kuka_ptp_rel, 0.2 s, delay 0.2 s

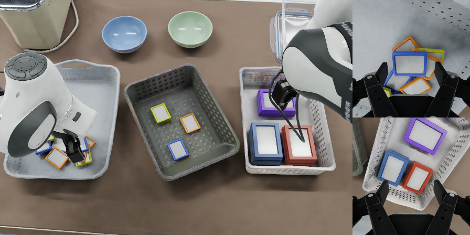R joints 0 -11 18 -129 5 118 -12, 453 -238 170, 0 -1 -100, 47 -88 0, 77. L joints -23 -18 0 -158 1 142 46, 366 289 36, 3 1 -100, -91 -41 -3, 75. Camera 11 -2 858, 48 4 -88, 8 -100 -1

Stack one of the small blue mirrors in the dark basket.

L: PTP_REL {A1 -0.05, A2 -0.11, A3 0.05, A4 -0.04, A5 0.03, A6 -0.04, A7 -0.02}
L: GRIP(76.0)
